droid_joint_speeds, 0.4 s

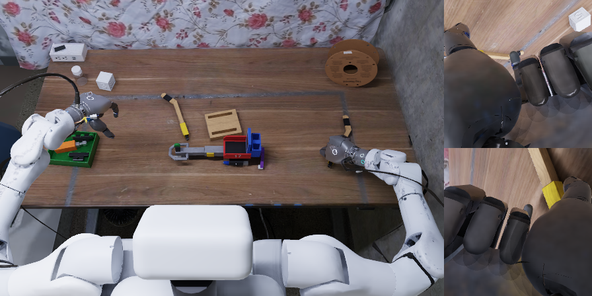R joints -65 -69 -2 -88 -111 34 -32, 518 -453 39, 62 -34 -71, -52 -85 -4, 53, tips -60 -132 237, -58 -198 237, -23 -145 131, -4 -146 130, 13 -153 123. L joints 72 67 -20 -121 24 -4 -41, 495 326 227, 0 0 -100, 100 2 0, 64, tips -68 136 220, -70 214 218, -29 158 121, -10 158 117, 5 162 110. Camera -166 -42 1252, 50 1 -87, 1 -100 0

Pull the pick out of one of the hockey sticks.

[0.13, 0.03, -0.11, 0.10, -0.07, -0.01, -0.06, 0.59, 0.006, -0.012, -0.001, 0.006, 0.014, -0.001, 0.000, 0.000, 0.000, 0.000, 0.000, 0.000, 0.000, 0.000, 0.000, 0.00, 0.00, 0.00, 0.00, 0.00, 0.00, 0.00, 0.32, 0.000, 0.000, 0.000, 0.000, 0.000, 0.000, 0.000, 0.000, 0.000, 0.000, 0.000, 0.000, 0.000, 0.000, 0.000]
